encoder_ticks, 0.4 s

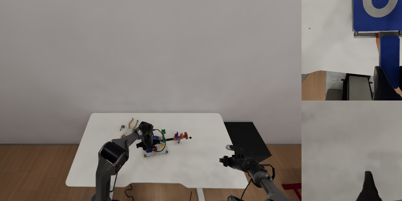R joints -24 68 -21 28 25 -38, 220 -358 184, 41 0 -91, -16 -98 -7, 42. L joints -31 115 -78 -6 62 -38, 295 103 151, -17 -6 -98, 17 -98 3, 21. Camera -49 76 1019, 67 2 -75, 1 -100 -2
1775,2824,1808,2372,2328,1617,42,1700,3359,1160,1975,2756,1615,21

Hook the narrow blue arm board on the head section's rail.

1775,2824,1808,2372,2328,1617,43,1685,3338,1198,1997,2710,1585,0
